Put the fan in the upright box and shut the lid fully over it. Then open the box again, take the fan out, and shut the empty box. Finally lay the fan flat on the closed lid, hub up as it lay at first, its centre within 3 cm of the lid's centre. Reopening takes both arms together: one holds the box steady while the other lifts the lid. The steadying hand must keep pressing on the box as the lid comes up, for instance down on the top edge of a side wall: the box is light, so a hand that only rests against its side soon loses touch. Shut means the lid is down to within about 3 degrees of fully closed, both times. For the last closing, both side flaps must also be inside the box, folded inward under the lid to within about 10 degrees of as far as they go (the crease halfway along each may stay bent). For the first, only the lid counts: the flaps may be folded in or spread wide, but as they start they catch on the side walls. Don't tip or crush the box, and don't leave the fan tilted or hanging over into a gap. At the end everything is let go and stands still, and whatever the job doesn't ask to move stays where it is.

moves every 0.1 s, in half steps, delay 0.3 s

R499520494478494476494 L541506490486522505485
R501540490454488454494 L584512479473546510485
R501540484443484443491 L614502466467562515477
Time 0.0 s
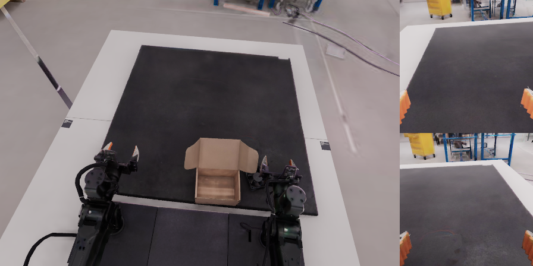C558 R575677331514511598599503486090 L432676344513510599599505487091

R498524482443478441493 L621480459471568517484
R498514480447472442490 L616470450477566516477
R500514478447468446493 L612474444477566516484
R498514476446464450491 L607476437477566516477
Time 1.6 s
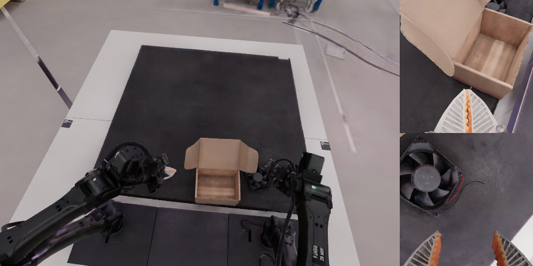C558 R579686319503586552557456570041 L481674317576557532539499408000

R488498479466430501493 L504490496
R493516493468436501491 L502492496
R498530502470440499494 L502494498
R494556503471448494500 L500496500
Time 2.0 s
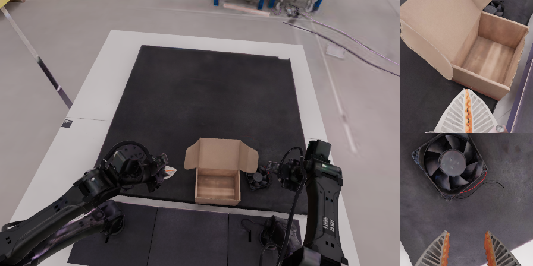C558 R580686318494594532531471591028 L482671316577556531538500407000

R490576501473452490500
R475590486473454490500
R465604463467458495500
R475574464476472496500
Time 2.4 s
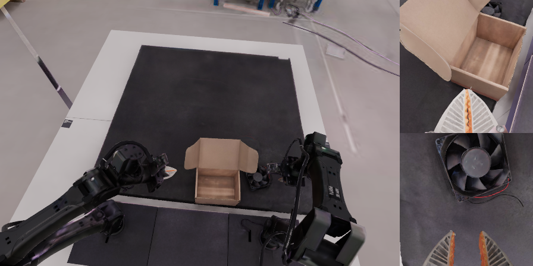C558 R580693320488598514506486599021 L482671316577555530537500407000

R488536477486484497500
R499508492496492496500
R497504490494492499500
R495504484492494501500
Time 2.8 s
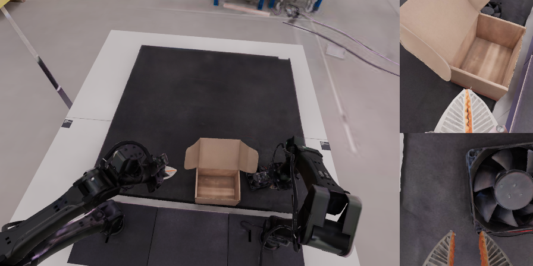C558 R576706317489599499488499599021 L482671316577555530537500407000

R494504482492494501500
R494504482492494501500
R495504484492496501500
R495504484492498503500
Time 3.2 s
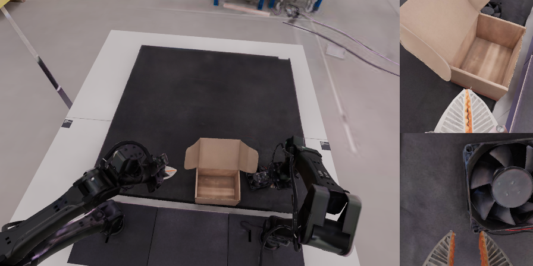C558 R576707317490600500486498599021 L482671316577555530537500407000

R495502484492500503500
R497502486494500503500
R497500488
R499500492
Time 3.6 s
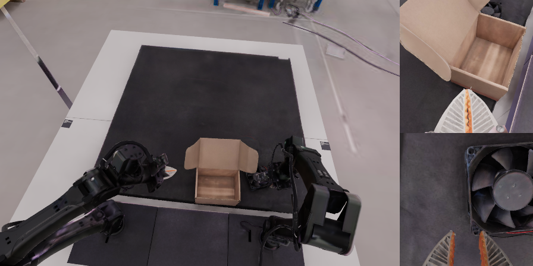C558 R576707317490599499484499599021 L482671316577555530537500407000

R500500496
hold
hold
hold
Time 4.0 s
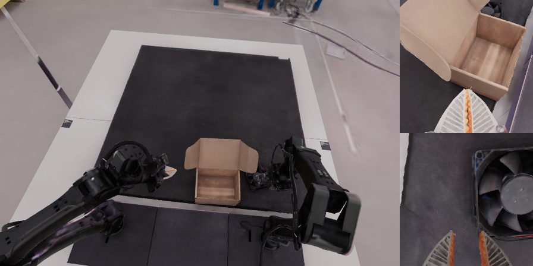C558 R575707316489599497484501599021 L482671316577555530537500407000

R495510508502498500500
R489520517504496500500
R484532521506494499500
R483538532510492497500
R487540533512494497500
R491540535512496497500
R497538530512500499500
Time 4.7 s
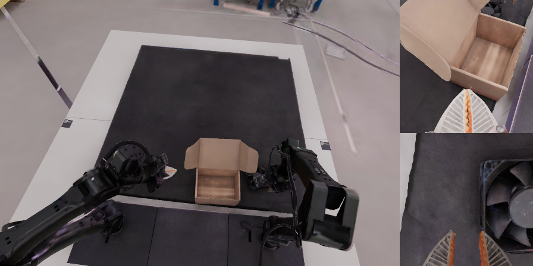C558 R573710314489599493480504598021 L482671316577555530537500407000

R500536528510504499500
R500530528512504499500
R500528526510504499500
R500526526512504499500
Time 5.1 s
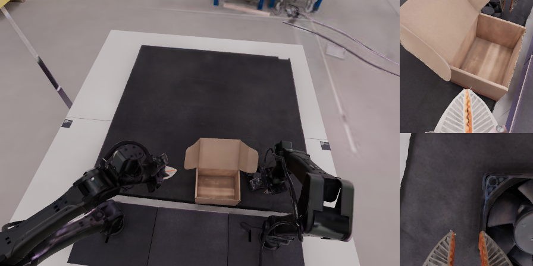C558 R571715314489599492476506597021 L482671316577555530537500407000

R500528526512504499500
R500528526512504499500
R500528526510504499500
R500528526510504499500
R500528526510504499500
R500526526512504499500
R500526526512504499500
R500526526512504499500
R500528524510504499500
R500528524510504499500
R500508518506504499500
R501488512504502500500
R502488522508504499500
R501488538512504499500
R501488536512504499500
R501488536512504499500
R501490536512504499500
R501490536512504499500
R501490536512504499500
R503490532510504499500
R502496522508502499500
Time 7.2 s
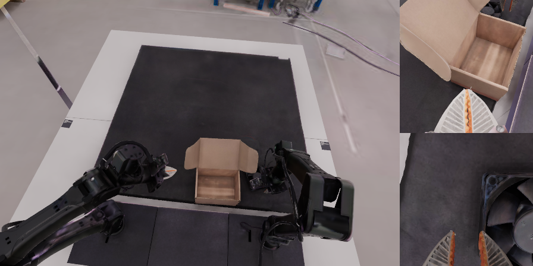C558 R571715315489599492476505597020 L482671316577555530537500407000

R499500512
R499502506
hold
hold
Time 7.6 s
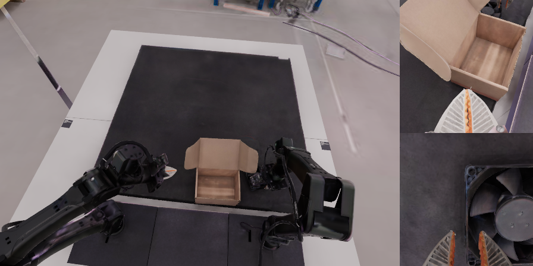C558 R572714318490599496478502597020 L482671316577555530537500407000

hold
hold
hold
R498508496496500502500
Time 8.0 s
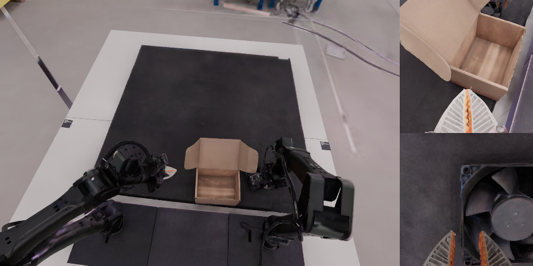C558 R572714319490599497478501598020 L482671316577555530537500407000

R497516494492500503500
R497522494490500503500
R498522496492500503500
R498516498
R498514500496500502500
R498512500
